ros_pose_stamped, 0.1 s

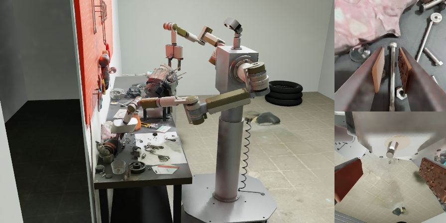R 308 -480 360, -2 -2 -100, 66 -75 0, 84. L 718 -7 28, 30 -49 -82, -91 -41 -9, 19. Camera 609 1837 867, -10 -93 -34, -99 11 0
right_pose: {position: {x: 0.3084, y: -0.4796, z: 0.3597}, orientation: {x: 0.935, y: 0.353, z: -0.011, w: 0.004}}
right_gripper: {position: 0.0840}
left_pose: {position: {x: 0.7185, y: -0.0072, z: 0.0283}, orientation: {x: 0.794, y: -0.527, z: 0.275, w: 0.128}}
left_gripper: {position: 0.0193}

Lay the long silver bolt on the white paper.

right_pose: {position: {x: 0.3084, y: -0.4796, z: 0.3597}, orientation: {x: 0.936, y: 0.353, z: -0.012, w: 0.004}}
left_pose: {position: {x: 0.7172, y: -0.0071, z: 0.0262}, orientation: {x: 0.793, y: -0.527, z: 0.279, w: 0.127}}
left_gripper: {position: 0.0177}
